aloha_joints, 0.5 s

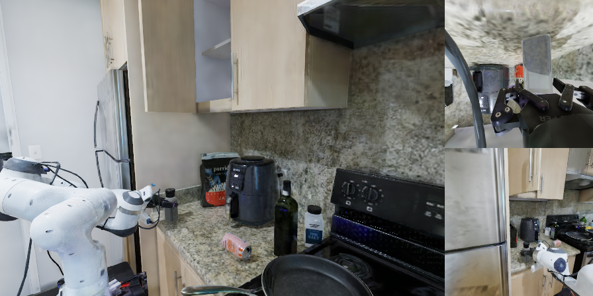R joints -46 -77 110 -154 12 203 81, 449 345 95, 94 8 -34, -8 100 1, 87. Camera -46 -740 552, 61 78 -13, 79 -62 -2
[-0.808, -1.346, 1.918, -2.681, 0.212, 3.548, 1.408, 1.00]

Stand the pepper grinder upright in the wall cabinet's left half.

[-0.812, -1.346, 1.913, -2.677, 0.193, 3.554, 1.407, 1.00]
